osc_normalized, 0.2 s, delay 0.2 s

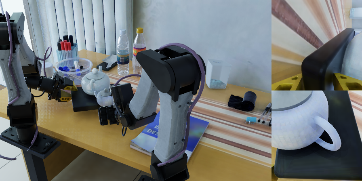R 220 33 57, 63 60 -49, 70 -71 2, 92. L 255 265 54, 60 -66 -45, 29 -35 89, 31. Camera -480 -401 639, 76 39 -51, 46 -89 1

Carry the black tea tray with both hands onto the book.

[0.047, -0.147, -0.004, 0.000, 0.000, 0.000, -0.07, 0.065, -0.143, 0.021, 0.005, -0.029, 0.015, 0.45]
